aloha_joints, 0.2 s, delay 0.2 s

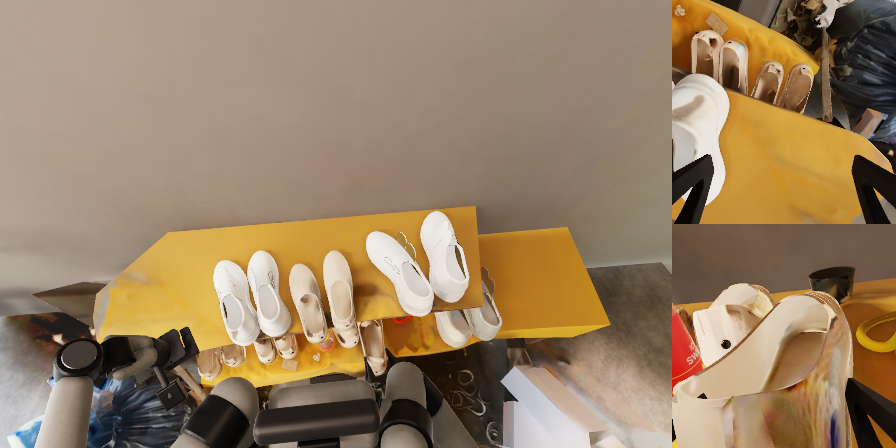R joints 52 55 -23 -101 14 -60 12, 163 -160 72, 96 29 -6, 27 -94 -20, 78. L joints -66 140 -55 -139 -15 -69 -54, 145 334 469, 0 -1 -100, -48 88 -1, 89. Camera 12 -40 1313, 47 -2 -88, -9 -100 -2
[-1.159, 2.439, -0.952, -2.422, -0.271, -1.197, -0.934, 0.99, 0.906, 0.952, -0.399, -1.769, 0.245, -1.053, 0.205, 0.86]

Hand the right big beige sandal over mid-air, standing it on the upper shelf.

[-1.159, 2.439, -0.952, -2.422, -0.271, -1.197, -0.934, 0.99, 0.892, 1.476, -0.446, -1.912, 0.444, -1.270, 0.120, 0.40]
